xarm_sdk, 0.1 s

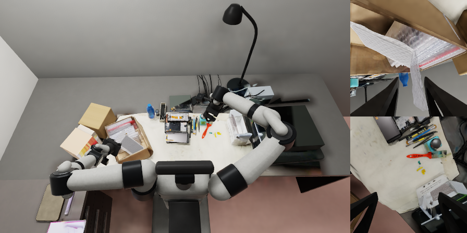R 383 -172 322, 7 8 -99, 85 -53 1, 89. L 297 371 156, 65 -18 -74, 45 88 18, 38. Camera -182 25 1226, 52 0 -85, -2 -100 -1
right.set_servo_cartesian([383.4, -171.7, 321.5, 179.2, -5.9, 58.1])
right.set_gripper_position(840)
left.set_servo_cartesian([296.7, 371.5, 156.4, 166.3, 40.1, 143.9])
left.set_gripper_position(357)

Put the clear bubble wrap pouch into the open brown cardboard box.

right.set_servo_cartesian([383.5, -171.6, 321.6, 179.2, -5.9, 58.1])
right.set_gripper_position(850)
left.set_gripper_position(616)
